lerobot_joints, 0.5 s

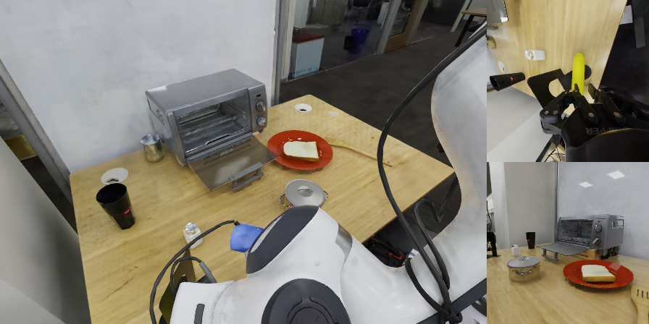R joints 28 9 11 -135 -52 150 10, 454 319 101, 41 -13 -90, -85 29 -43, 30. Camera 324 431 615, 39 -65 -65, -86 -51 0
{"j1.pos": 27.8, "j2.pos": 9.3, "j3.pos": 11.3, "j4.pos": -134.9, "j5.pos": -52.3, "j6.pos": 149.5, "j7.pos": 10.4, "grip.pos": 34}

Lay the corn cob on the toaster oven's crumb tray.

{"j1.pos": 28.1, "j2.pos": 9.5, "j3.pos": 11.1, "j4.pos": -135.0, "j5.pos": -52.6, "j6.pos": 148.4, "j7.pos": 12.0, "grip.pos": 34}
